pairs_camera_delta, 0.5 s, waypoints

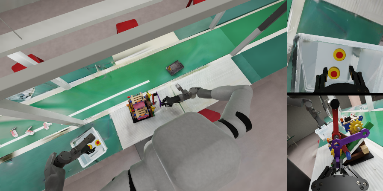R 136 62 937, -95 31 -9, -29 -69 66, 8. L -362 343 862, 17 8 98, 76 63 -18, 57. Camera 1014, 0 -29 -96

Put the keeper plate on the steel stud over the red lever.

R: position x=-11 y=+5 z=-2 rotation rx=-0.8 ry=+0.0 rz=-0.4 grip=-8 | L: position x=+0 y=+0 z=+0 rotation rx=+0.0 ry=+0.0 rz=-0.1 grip=+1
